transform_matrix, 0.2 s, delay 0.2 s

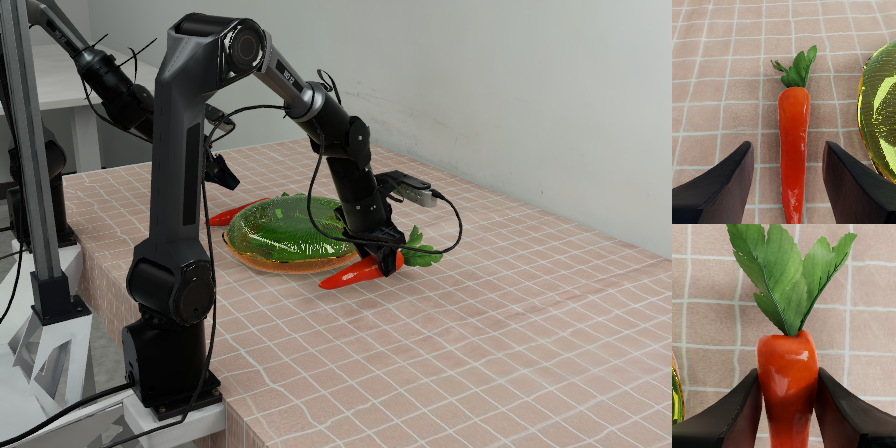R 363 -211 49, 33 2 -94, 4 -100 -1, 33. L 297 180 88, 71 -2 -70, -5 -100 -2, 46. Camera -303 -1120 543, 51 78 -36, 84 -54 0
right matrix: 0.944 0.044 0.327 0.363 0.038 -0.999 0.025 -0.211 0.328 -0.011 -0.945 0.049; gripper: 0.033
left matrix: 0.699 -0.052 0.714 0.297 -0.050 -0.998 -0.024 0.180 0.714 -0.019 -0.700 0.088; gripper: 0.046

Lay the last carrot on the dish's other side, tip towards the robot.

right matrix: 0.949 0.053 0.311 0.349 0.048 -0.999 0.023 -0.204 0.312 -0.007 -0.950 0.021; gripper: 0.000
left matrix: 0.696 -0.060 0.716 0.296 -0.045 -0.998 -0.040 0.177 0.717 -0.004 -0.697 0.092
